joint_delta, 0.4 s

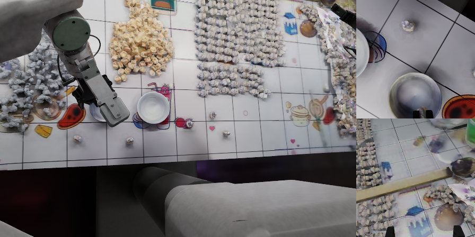R joints 2 44 8 -106 67 49 -33, 517 -466 228, 80 -22 -56, -27 -96 -1, 70. L joints -97 56 129 -102 -10 -21 -62, 280 221 75, -31 -21 -93, -54 84 -1, 7. Camera 146 212 699, 13 -30 -94, -5 -95 30

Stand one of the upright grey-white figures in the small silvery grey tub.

L520483503523512493521496
